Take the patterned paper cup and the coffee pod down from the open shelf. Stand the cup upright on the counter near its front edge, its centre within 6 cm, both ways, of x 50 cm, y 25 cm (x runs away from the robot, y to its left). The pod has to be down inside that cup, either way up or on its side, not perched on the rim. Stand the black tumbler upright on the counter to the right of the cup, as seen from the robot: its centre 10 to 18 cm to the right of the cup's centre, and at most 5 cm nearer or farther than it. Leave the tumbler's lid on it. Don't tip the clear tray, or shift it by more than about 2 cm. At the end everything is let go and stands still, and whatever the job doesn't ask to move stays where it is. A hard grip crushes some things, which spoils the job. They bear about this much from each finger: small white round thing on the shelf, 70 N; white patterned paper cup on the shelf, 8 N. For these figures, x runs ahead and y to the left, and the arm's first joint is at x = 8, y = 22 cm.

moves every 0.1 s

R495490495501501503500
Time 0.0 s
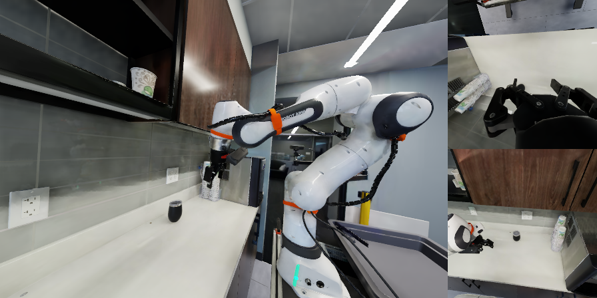C501 R497543393492594533454526415088e620465353

R490481490502503505500
R480464482504505510500
R473449474505507514500
R469439469506509517500
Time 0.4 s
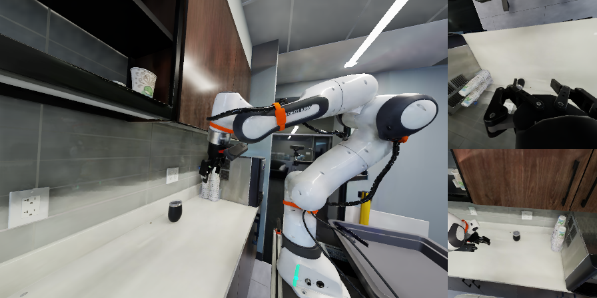C501 R493537390486592536450525417088e621466352

R468434468506510518500
R469432469506511518500
R469432471506511517500
R469433472506512517500
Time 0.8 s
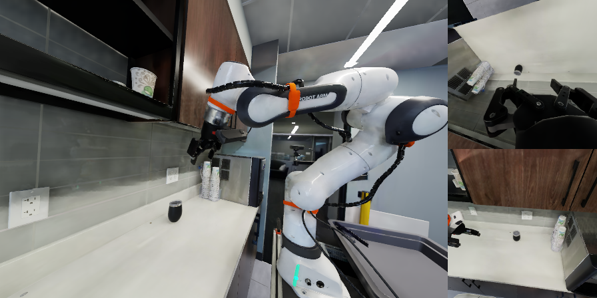C501 R483518379471585543440519422088e622468348

R469433473507512517500
R467433474507512516500
R466432475508512515500
R464432477508512514500
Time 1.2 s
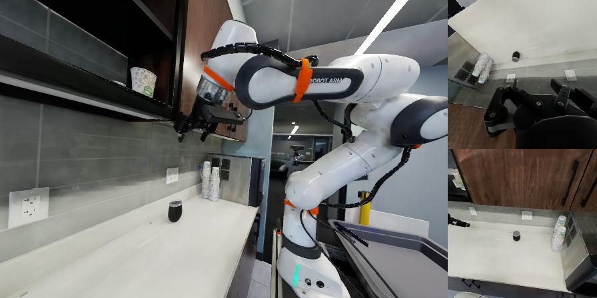C501 R472497369459574553430511430088e617469341

R461433478507512514500
R458433479507512513500
R456434480507511512500
R453434482507511511500
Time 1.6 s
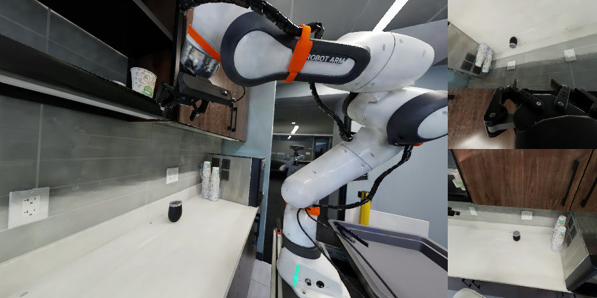C501 R462480363454564562423506436088e609468335

R452433483507510511500
R450433486507510510500
R449433487506509510500
R450434489506509509500
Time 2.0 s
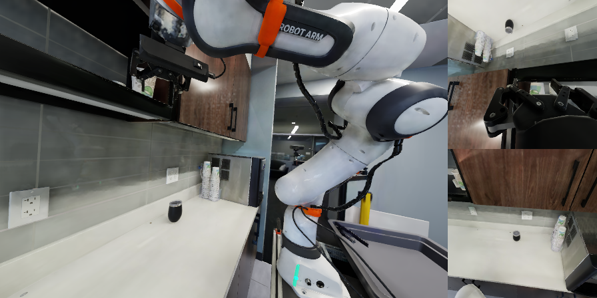C501 R448463357453552571418503443088e592467330

R452435491506509508500
R460444494505507506500
R468451495504506505500
R482465497502504503500
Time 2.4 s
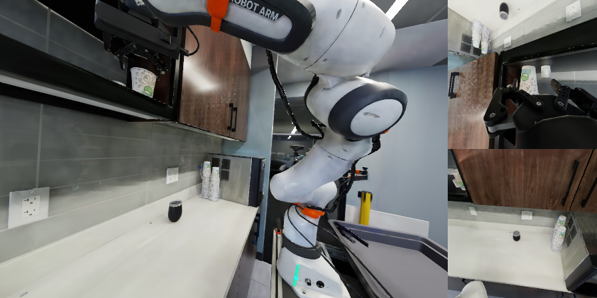C501 R434448355454543578414500450088e571469329

R494476497501503502500
R501485497
R504491497
R504494498
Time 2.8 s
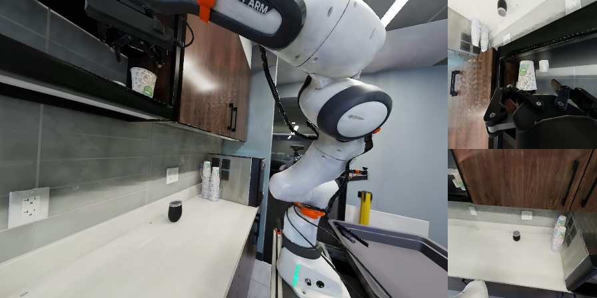C501 R432444354455541579413499451088e566470329

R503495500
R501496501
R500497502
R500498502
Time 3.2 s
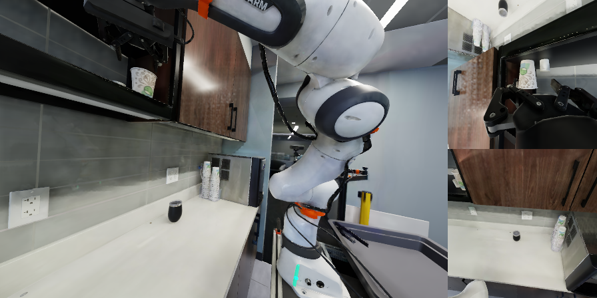C501 R433443354456541580412499452088e565470329

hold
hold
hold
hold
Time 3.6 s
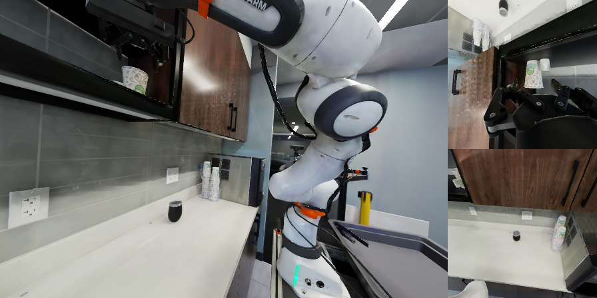C501 R433442355456542579413499451088e565469330

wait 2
R493503508
R485505517
R476507527
R467508534
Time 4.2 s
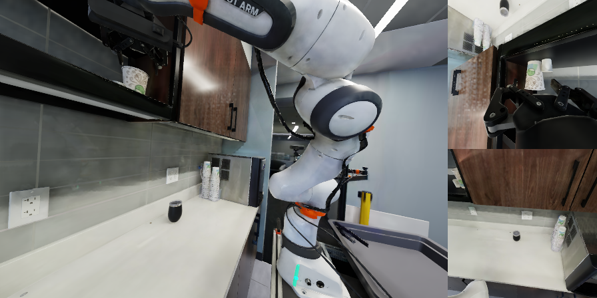C501 R430444359457542580412500453088e563469331

R462508537
R461508536500499501500
R470506524
R474505518
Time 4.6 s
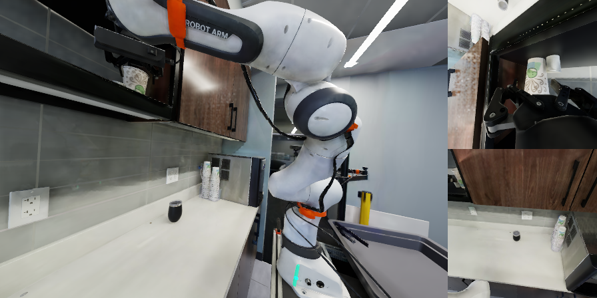C501 R422446371459542581411501454088e557470334

R476504513499497501500
R477503512498497501500
R479503511498498501500
R481502511
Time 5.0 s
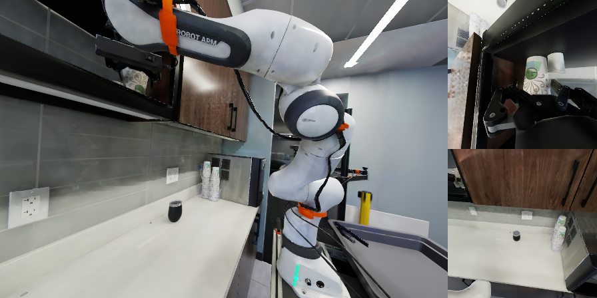C501 R418447375459542581411502454088e553470335

R483502509499498502500
R484502507500497502500
R485503506500497502500
R485504505
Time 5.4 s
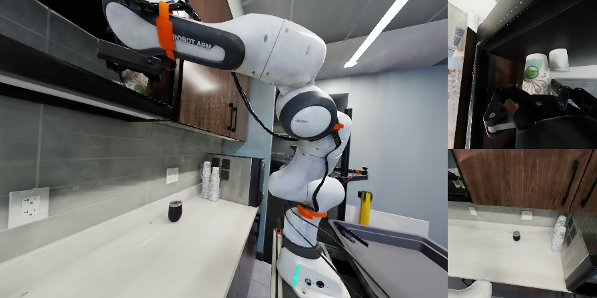C501 R416447378459542581411501454088e551471336

R485505506
R486506507
R487505505
R489504502
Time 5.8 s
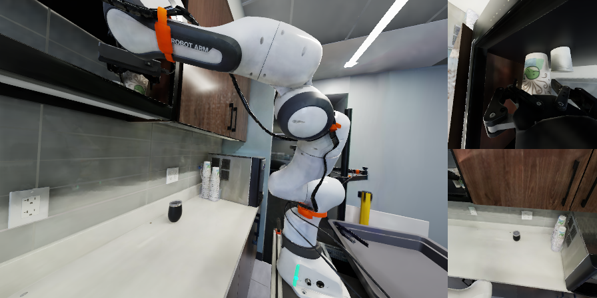C501 R415447380459542581411501454088e550471337

R490504500
R490504499
R490504499
R490504499
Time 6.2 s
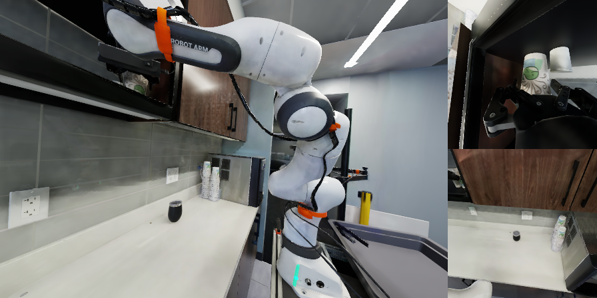C501 R414448380457542580412500453088e550471337

R492503500
R495503501
R498502501
hold
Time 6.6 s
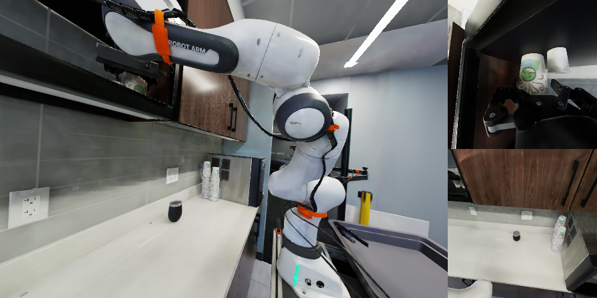C501 R412448380456542579412500452088e549471337

hold
R502499501
R502499501
R502499501
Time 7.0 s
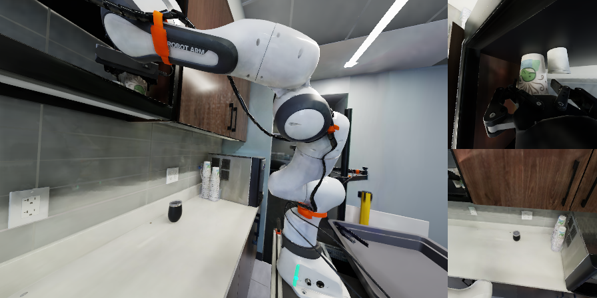C501 R412448380456542580412500452088e549472336

hold
hold
hold
R501501498
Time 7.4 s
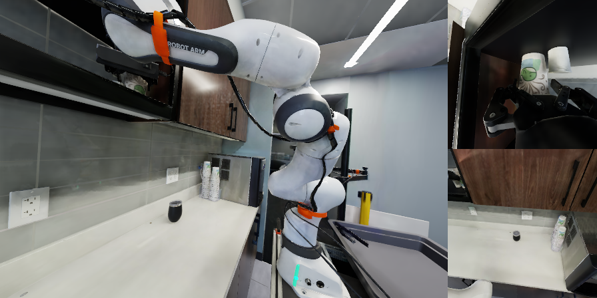C501 R412448380457542580412500452088e549472336

hold
hold
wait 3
R499500503
R499500505
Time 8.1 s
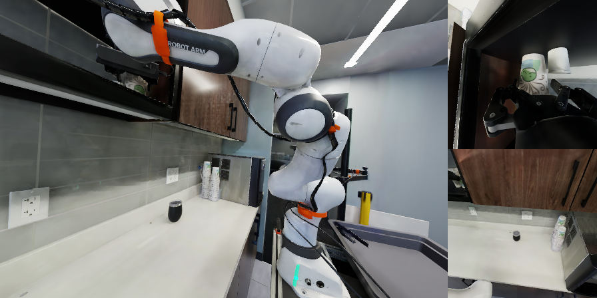C501 R412448380457542580412500452088e550472336

R499500506
R499500505
R498500504
R498500503
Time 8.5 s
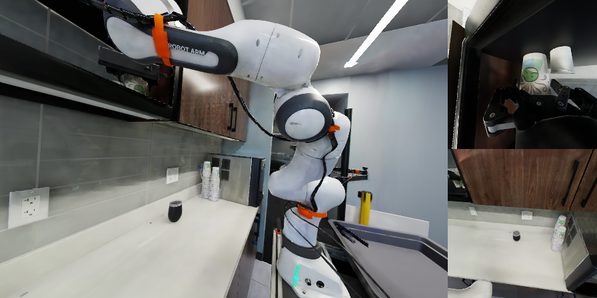C501 R412448381457542580412500453088e550471336

R498500502499500500492
R499499501499500500492
R499499501499500500493
R499499501
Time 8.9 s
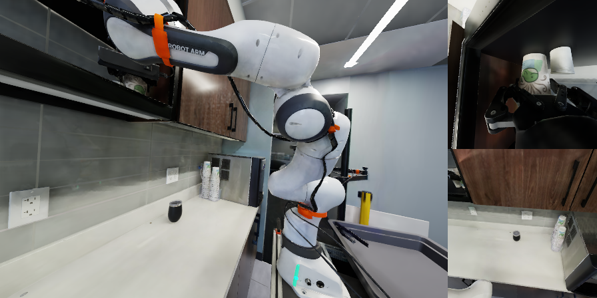C501 R412449381457542580412500453080e550471336

R499499502
R499498502
R499498501
R499498500
R499498498
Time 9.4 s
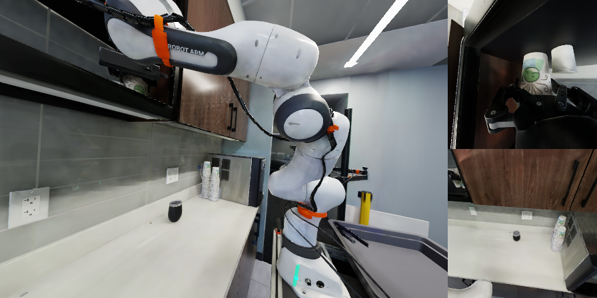C501 R412448382457542580412499453080e549471337

R499499498
R500491498
R500482499
R504475500
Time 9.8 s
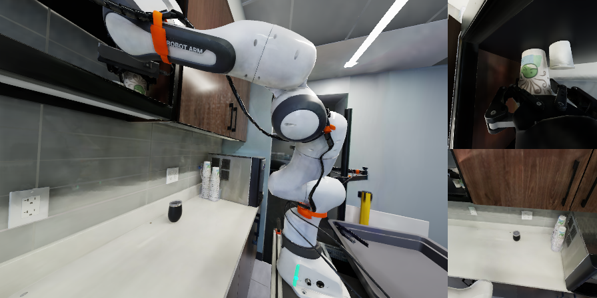C501 R411446382456542580412499452080e548472337

R507472501
R507480500
R506489499
R504497498
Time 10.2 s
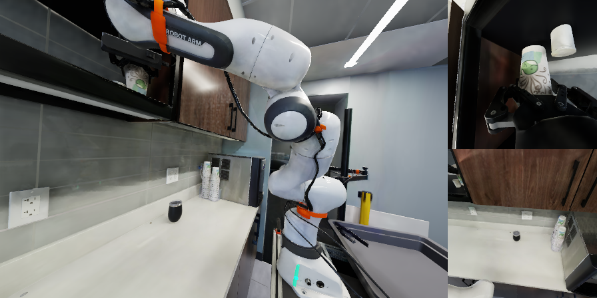C501 R412439382455542579413499451080e545472340

R503501498
R503503499
R503502500
R503502500
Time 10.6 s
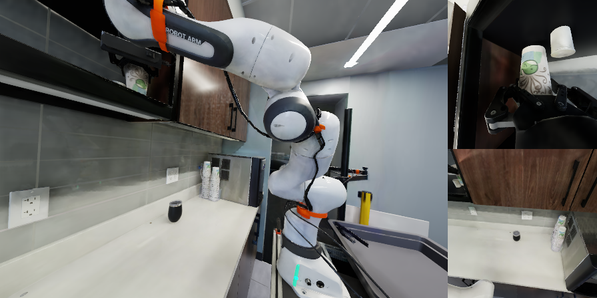C501 R413439382456542579412499452080e545472340

hold
hold
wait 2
R511499495501501500500
R521498490501502500500
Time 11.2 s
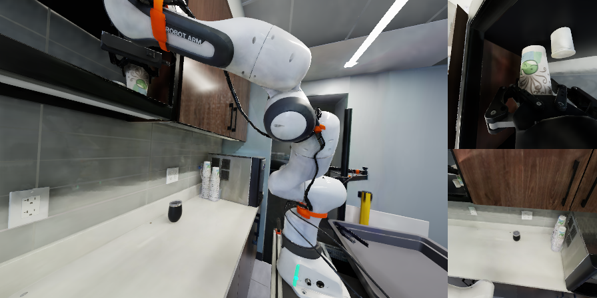C501 R414439381457543579412499452080e546472340

R534497485501503500500
R543497482501504500500
R547499483500505500500
R548502485500505501500
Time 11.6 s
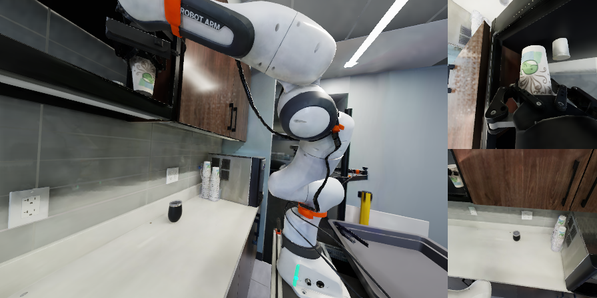C501 R425437374459543581411501454080e554470335

R547505487500506501500
R546508489500506502500
R545510490500506502500
R546511490500506502500
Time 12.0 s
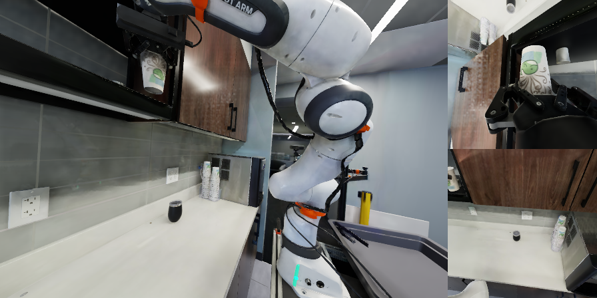C501 R438437368462544581410501457080e565469331

R546515491501507502500
R546518492501507502500
R543525496502507502500
R541531500502507502500
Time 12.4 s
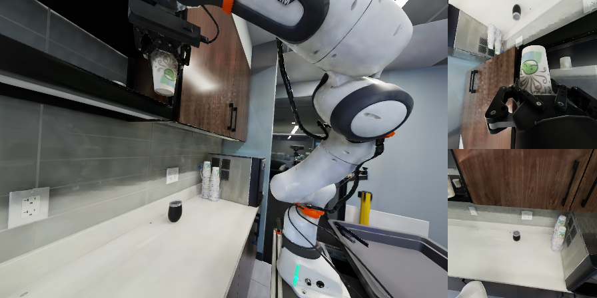C501 R450441362465545582408501460080e576469327

R534539506502507503500
R529545511502506503500
R521549516502505503500
R514550520503504503500
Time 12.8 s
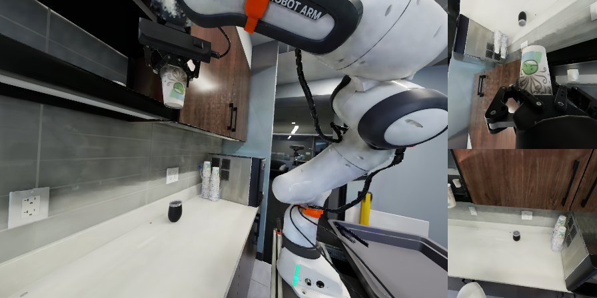C501 R459452362470545584406502465080e586472323

R508550522502502504500
R505550524502502504500
R504550524502501504500
R504551524501501504500
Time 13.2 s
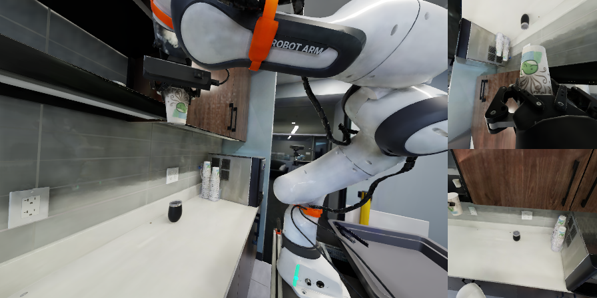C501 R460464366472544585405503468080e591474321

R504551523501500504500
R504551523501500504500
R505550522501500504500
R505550522500500504500
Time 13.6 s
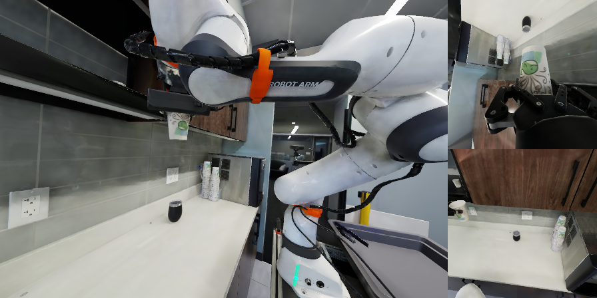C501 R461479372473543586405503469080e596477319

R505551521500500503500
R505552520500500503500
R505554520500500503500
R506554519500500504500
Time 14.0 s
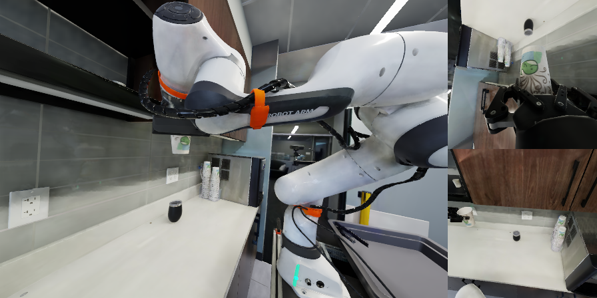C501 R462492377475543587404503471080e598479318

R507554519500500504500
R508554518500500504500
R508554518500500503500
R509553517500500503500
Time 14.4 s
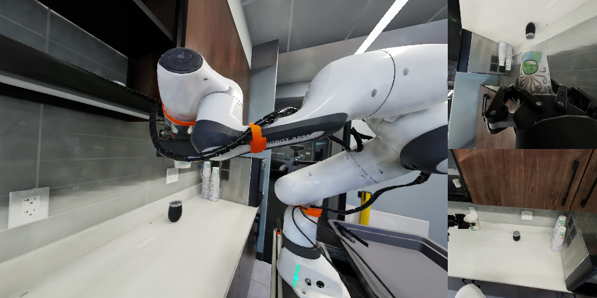C501 R463506382476543587404503473080e599481316

R510553517500500503500
R510553518500499504500
R511553518500500504500
R511553518500500504500
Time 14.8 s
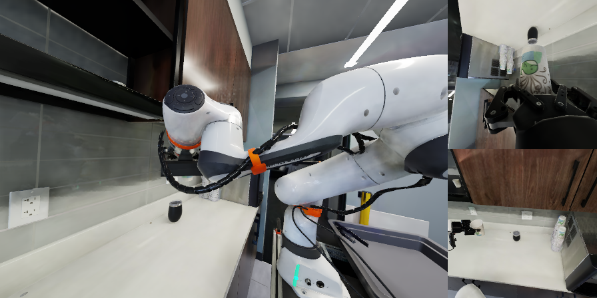C501 R466520387477543588404503474080e599483315

R512552518500500503500
R511551519500500503500
R511551520500500503500
R511551520500501503500
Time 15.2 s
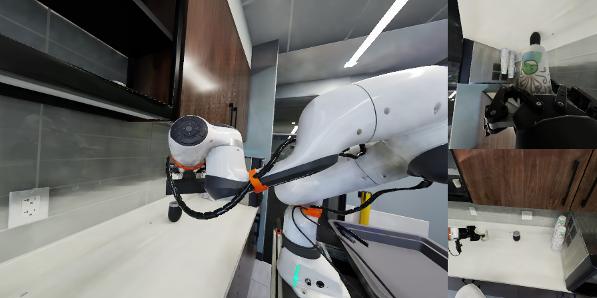C501 R468532390478543588403503475080e599484313

R511551520500501503500
R511551520500501504500
R511550520500500504500
R512550520500500504500
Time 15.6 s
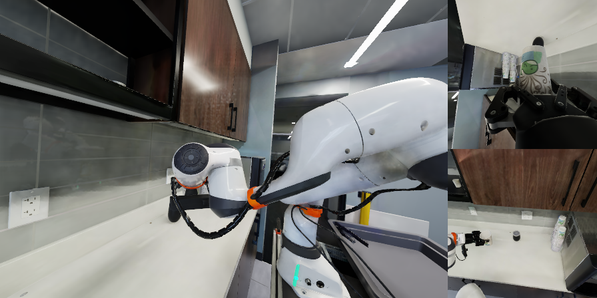C501 R471547396480543588403503477080e595486311

R512550520500500503500
R512549520500501503500
R512549520500501503500
R511549520500501503500
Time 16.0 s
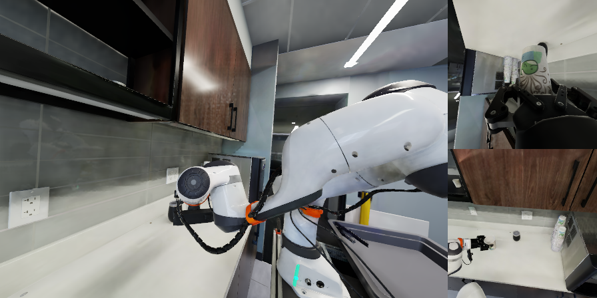C501 R473561401482542589402503479080e590489308

R510549519500500503500
R510549519500500503500
R510548520500500504500
R509547520500500504500
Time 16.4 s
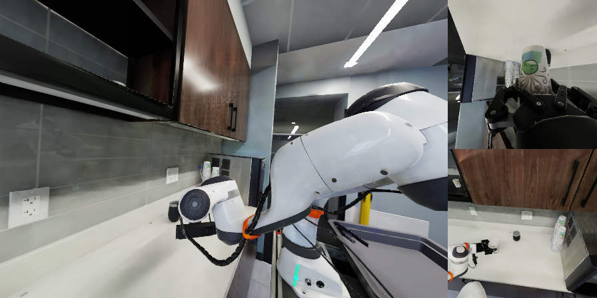C501 R475575406483543589402503480080e582493305

R508547521500500503500
R506546521500500503500
R505547519500500503500
R504547517500500504500
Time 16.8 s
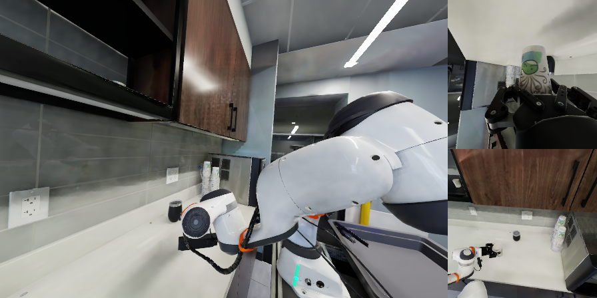C501 R477589411485543589402503482080e572500303

R502545512500499504500
R501540508500499504500
R500530505500498503500
R500524502500498503500
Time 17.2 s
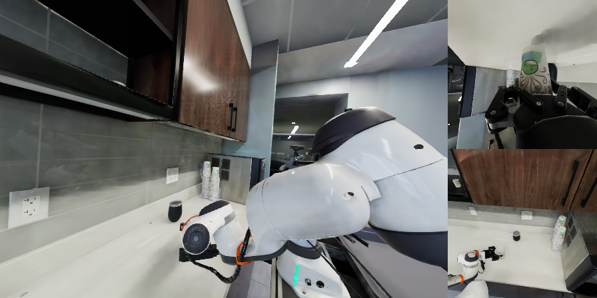C501 R477601414485543589402503482080e565507301

R500521501500498504500
R500519500500499504500
R501517501500499504500
R501514501500498503500
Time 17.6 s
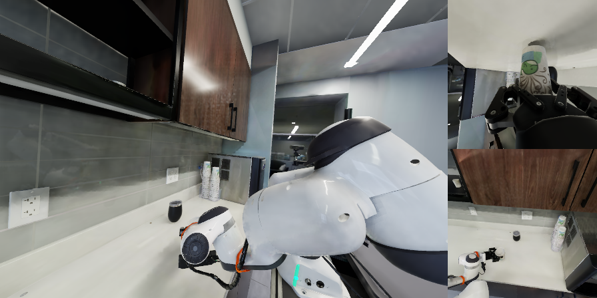C501 R477606414485542589402503482080e563511300

R501512502499498503500
R502511501499498503500
R503510501499499503500
R503510501499499504500
